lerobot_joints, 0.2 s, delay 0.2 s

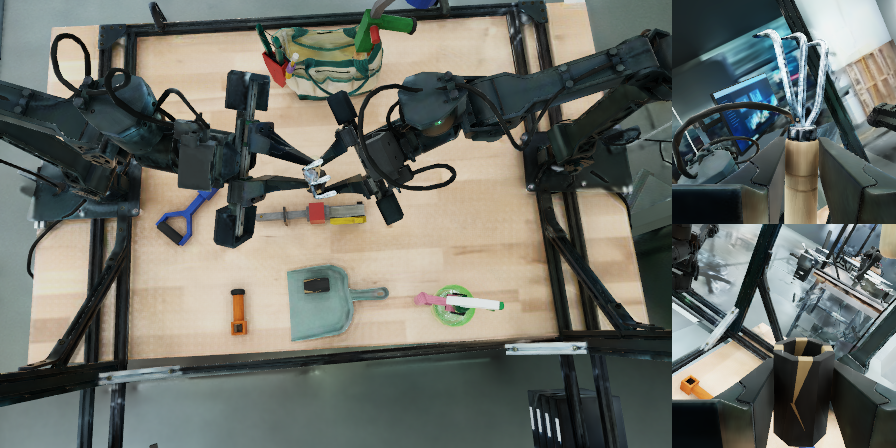R joints 11 89 75 0 -8 -26, -115 28 343, -32 92 -22, 83 39 41, 28. L joints -19 78 79 8 -2 29, -151 34 488, -30 -94 14, -86 21 -47, 16. Camera -319 11 986, 22 -1 -98, -6 -100 -1
{"right_j1.pos": 11.0, "right_j2.pos": 88.5, "right_j3.pos": 75.4, "right_j4.pos": 0.1, "right_j5.pos": -8.5, "right_j6.pos": -26.3, "right_grip.pos": 35, "left_j1.pos": -19.2, "left_j2.pos": 78.0, "left_j3.pos": 78.9, "left_j4.pos": 7.5, "left_j5.pos": -2.4, "left_j6.pos": 28.9, "left_grip.pos": 21}

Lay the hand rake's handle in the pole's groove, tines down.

{"right_j1.pos": 18.1, "right_j2.pos": 98.1, "right_j3.pos": 76.6, "right_j4.pos": -5.9, "right_j5.pos": -6.3, "right_j6.pos": -18.0, "right_grip.pos": 0, "left_j1.pos": -19.2, "left_j2.pos": 78.0, "left_j3.pos": 78.9, "left_j4.pos": 7.5, "left_j5.pos": -2.4, "left_j6.pos": 28.9, "left_grip.pos": 0}
